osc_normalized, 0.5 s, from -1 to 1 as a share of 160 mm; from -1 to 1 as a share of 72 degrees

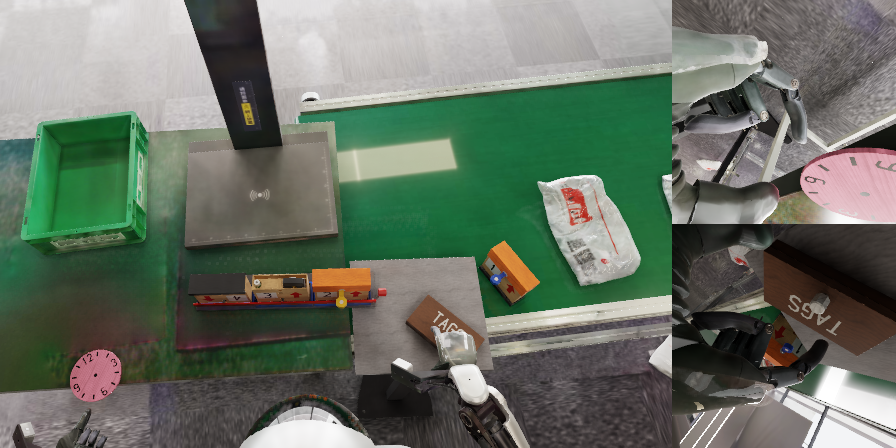R 287 -281 96, 3 -8 -100, 99 12 2, 89, tips 23 95 127, 21 197 117, 2 108 56, -15 114 66, -36 110 60. L 184 586 22, 94 -33 -8, -5 -38 92, 32, tips 21 -110 125, 23 -153 126, 2 -109 60, -15 -115 69, -37 -114 64. Camera 73 -34 1300, 43 -1 -90, -3 -100 -1

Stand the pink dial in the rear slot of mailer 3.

[0.000, 0.000, 0.000, 0.000, 0.000, 0.000, -0.99, 0.000, 0.000, 0.000, 0.000, 0.000, 0.000, 0.000, 0.000, 0.000, 0.000, 0.000, 0.000, 0.000, 0.000, 0.000, -0.018, -0.006, -0.081, -0.067, -0.019, 0.175, 0.32, 0.000, 0.000, 0.000, 0.000, 0.000, 0.000, 0.000, 0.000, 0.000, 0.000, 0.000, 0.000, 0.000, 0.000, 0.000]
